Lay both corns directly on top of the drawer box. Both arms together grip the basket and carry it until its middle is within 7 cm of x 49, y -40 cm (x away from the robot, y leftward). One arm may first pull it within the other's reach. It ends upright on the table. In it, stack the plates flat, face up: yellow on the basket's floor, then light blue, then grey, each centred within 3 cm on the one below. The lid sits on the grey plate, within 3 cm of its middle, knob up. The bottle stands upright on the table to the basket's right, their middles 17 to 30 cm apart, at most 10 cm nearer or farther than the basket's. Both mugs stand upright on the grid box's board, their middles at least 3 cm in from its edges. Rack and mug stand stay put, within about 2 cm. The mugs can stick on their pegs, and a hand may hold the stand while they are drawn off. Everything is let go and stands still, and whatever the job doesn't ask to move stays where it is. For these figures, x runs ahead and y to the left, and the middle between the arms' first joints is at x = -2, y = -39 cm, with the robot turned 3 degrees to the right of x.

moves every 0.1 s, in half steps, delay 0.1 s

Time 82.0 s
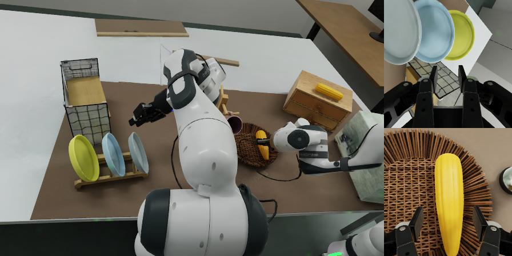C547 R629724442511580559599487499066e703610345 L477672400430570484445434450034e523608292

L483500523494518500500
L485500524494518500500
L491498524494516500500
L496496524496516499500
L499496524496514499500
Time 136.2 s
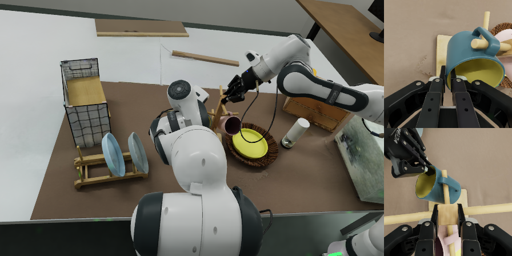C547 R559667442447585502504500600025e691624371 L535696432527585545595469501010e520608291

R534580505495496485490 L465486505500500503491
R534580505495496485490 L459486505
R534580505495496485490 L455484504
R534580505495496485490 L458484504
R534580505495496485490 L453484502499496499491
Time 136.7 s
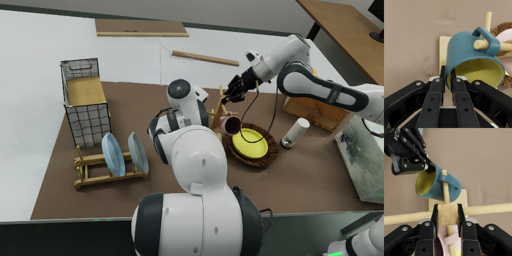C547 R559667442447585502504500600025e691624371 L534696433526585545596471499010e521608290

R534580505495496485490 L453484502
R534580505495496485490 L452484501499496496491
R534580505495496485490 L451482502499496496491
R534580505495496485490 L500500500500500500491
R534580505495496485490 L500500500
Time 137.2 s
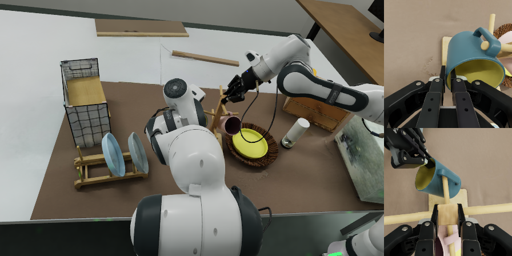C547 R559667442447585502504500600025e691624371 L531695433526585546596471500010e520608290

R534580505495496485490
R534580505495496485490
R534580505495496485490
R534580505495496485490
R534580505495496485490
R534580505495496485490
R534580505495496485490
R534580505495496485490
R534580505495496485490
R534580505495496485490
R534580505495496485490
R534580505495496485490
R534580505495496485490
R534580505495496485490
R534580505495496485490
R534580505495496485490 L493496504500504506490
R534580505495496485490 L489494509502510513491
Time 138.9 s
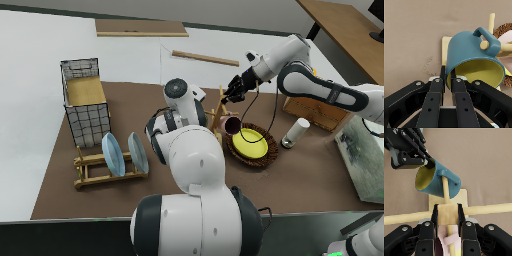C547 R559667442448585502504500600025e691624371 L531695433526585545596471499010e520608290

R534580505495496485490 L483490512502514518491
R534580505495496485490 L482488516502516521491
R534580505495496485490 L478488512500512514491
R534580505495496485490 L473490510499508507491
R534580505495496485490 L469490509
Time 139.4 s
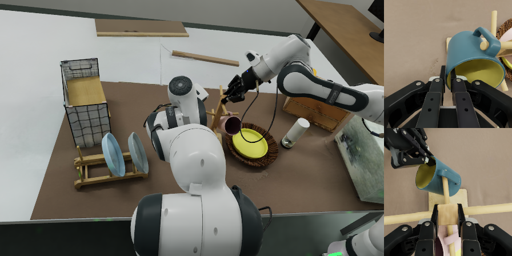C547 R559667442448585502504500600025e691624371 L530694434521587545598480493010e520608291

R534580505495496485490 L463488509499502501491
R534580505495496485490 L462488508
R534580505495496485490 L456488508499498499491
R534580505495496485490 L451486508
R534580505495496485490 L448486508499496496490
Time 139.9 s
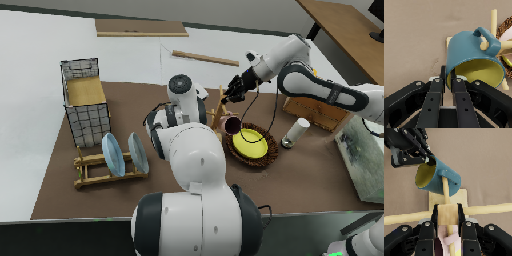C547 R559667442448585502504500600025e691624371 L530694434521587544598480492010e520608291

R534580505495496485490 L448486508
R534580505495496485490 L448486508
R534580505495496485490 L448486508
R534580505495496485490 L448486508503494497491
R534580505495496485490 L448488508503494497491
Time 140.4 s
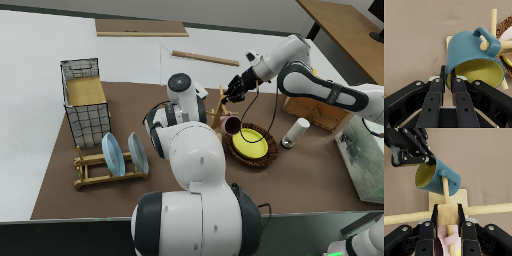C547 R559667442448585502504500600025e691624371 L530694434522588543598480492010e520608291

R534580505495496485490 L448488508503494497490
R534580505495496485490 L448488508503494497491
R534580505495496485490 L448488508503494497491
R534580505495496485490 L456490505501492493491
R534580505495496485490 L463492503500488489491
R534580505495496485490 L472494503500484483491
R534580505495496485490 L477496503501482482491
R534580505495496485490 L483498503500480480491
R534580505495496485490 L490500502500478480491
R534580505495496485490 L496500501500476477491
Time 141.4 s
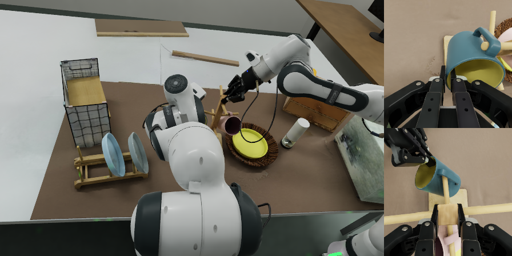C547 R559667442448585502504500600025e691624371 L530695433526587543596474496010e520608291

R534580505495496485490 L500502500500476477491
R534580505495496485490 L504504501500476477491
R534580505495496485490 L509506503501478479490
R534580505495496485490 L503504503501478479491
R534580505495496485490 L497502506500480480491
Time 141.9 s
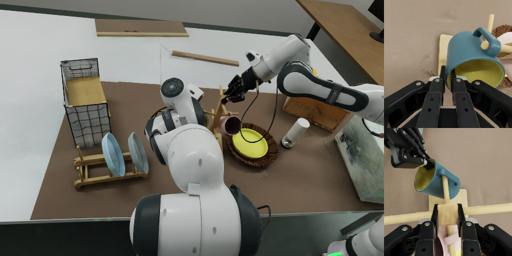C547 R559667442448585502504500600025e691624371 L532695432530585544593465504010e520608291

R534580505495496485490 L490500504500480483491
R534580505495496485490 L482498505500482483491
R534580505495496485490 L477496506500484486491
R534580505495496485490 L472494506500484486490
R534580505495496485490 L463494506500482486490
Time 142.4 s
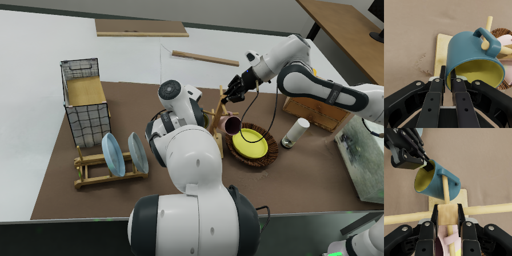C547 R559667442448585502504500600025e691624371 L533696432532583545592460507010e519608290

R534580505495496485490 L461492506500482486490
R534580505495496485490 L461492506500484489490
R534580505495496485490 L461492506500484489490
R534580505495496485490 L461492506501484490490
R534580505495496485490 L461492506501484490490
R534580505495496485490 L461492506501484490490
R534580505495496485490 L461492506501484490490
R534580505495496485490 L461492506501484490490
R534580505495496485490 L461492506501486490490
R538588504494496483490 L455488506501488496490
R543596505494496480490 L449486507501492499490
R545604505493496479490 L444484507503496503490
R551612505492496476490 L436480508503498508490
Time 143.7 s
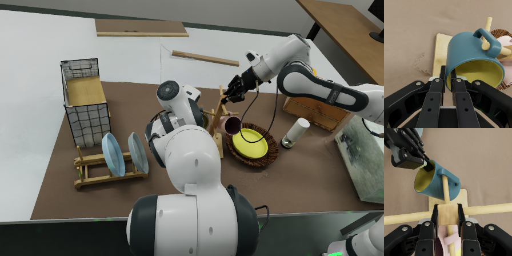C547 R559667442447585502504500600025e691624371 L533696432534583545591459508010e519608290

R551612505492496476490 L434478508504500510490
R551612505492496476490 L431478508504502510490
R551612505492496476490 L432478507503500508490
R551612505492496476490 L432478507502498507490
R551612505492496476490 L434480508503498506490
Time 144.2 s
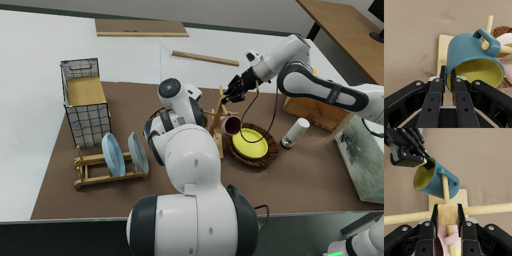C547 R559667442448585502504500600025e691624371 L530695432530584544593464504010e519608290

R550612503492496476490 L448480508503500506491
R548612505492496476490 L470480508
R548612505491496478490 L482478507501504504491
R548612505493496479490 L483478509501506504491
R548612505493496479490 L483478509501506504491
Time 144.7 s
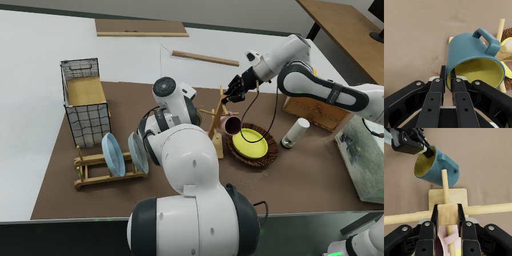C547 R559667442448585502504500600025e691624371 L524695432527585545594467505010e519608290

R548612505493496479490 L483478509501506504491
R548612505493496479490 L480480509501506504491
R548612505493496479490 L480480509501506504491
R548612505493496479490 L480480509501506504491
R548612505493496479490 L480478509501504504491
